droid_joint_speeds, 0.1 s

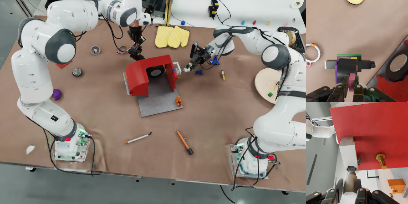R joints -9 59 31 -86 47 81 -41, 431 -138 169, -75 66 5, -7 0 -100, 24. L joints -28 21 -5 -100 2 122 2, 558 191 209, 0 0 -100, -56 -83 0, 10. Camera -283 28 1110, 44 3 -90, 9 -100 1

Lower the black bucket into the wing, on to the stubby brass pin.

[0.00, 0.00, 0.00, 0.00, 0.00, 0.00, 0.00, 1.00, -0.01, -0.08, -0.01, 0.10, 0.04, -0.20, 0.10, 1.00]
